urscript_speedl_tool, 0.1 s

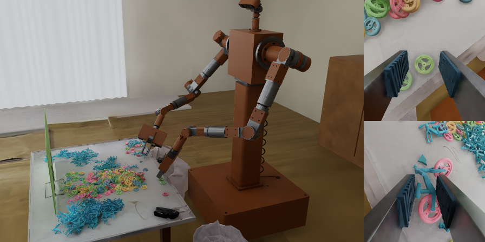R -223 894 1895, -38 71 -60, -92 -34 17, 23. L -111 894 1633, -46 88 15, 30 -1 95, 37. Camera 930, 0 34 94, 100 0 0

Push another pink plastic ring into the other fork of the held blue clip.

speedl(in_tool([-0.009, -0.014, 0.016, 0.00, 0.00, 0.00]), a=5) # right
rq_move(255) # right
speedl(in_tool([0.000, 0.000, 0.000, 0.00, 0.00, 0.00]), a=5) # left
rq_move(148) # left
